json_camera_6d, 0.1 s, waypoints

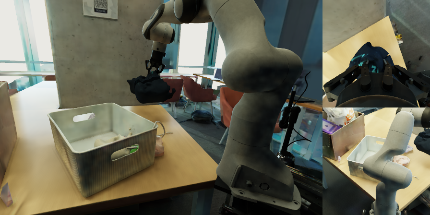R -56 -216 1118, -24 92 32, 96 27 -4, 39. Camera 415, 5 -95 -30
{"arm": {"position": [-0.056, -0.216, 1.118], "rotation": [0.123, -0.295, 0.947, 0.963, 0.268, -0.042], "gripper": 0.039}}

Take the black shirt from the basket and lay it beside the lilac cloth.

{"arm": {"position": [-0.052, -0.178, 1.149], "rotation": [0.125, -0.299, 0.946, 0.959, 0.280, -0.038], "gripper": 0.000}}
